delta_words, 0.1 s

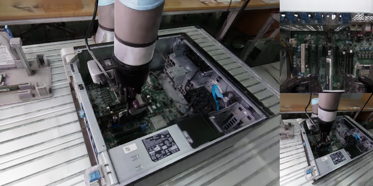R 18 372 276, 1 100 0, -44 0 90, 40. Camera 490, 10 75 66, 99 -14 0

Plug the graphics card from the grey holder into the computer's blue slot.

R right 13 up 79 away 6 tipaway 0 open 1
